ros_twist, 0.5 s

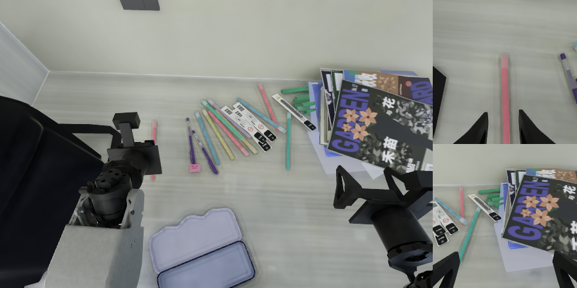R 442 -239 145, 92 2 -38, 1 -100 -2, 89. L 511 227 65, 73 10 -68, 13 -99 -1, 29. Camera 304 37 550, 41 3 -91, 6 -100 -1

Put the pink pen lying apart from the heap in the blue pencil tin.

right_twist: {linear: {x: 0.000, y: 0.000, z: 0.000}, angular: {x: 0.00, y: 0.00, z: 0.00}}
right_gripper: {position: 0.089}
left_twist: {linear: {x: 0.040, y: 0.009, z: -0.029}, angular: {x: 0.00, y: 0.06, z: 0.01}}
left_gripper: {position: 0.029}
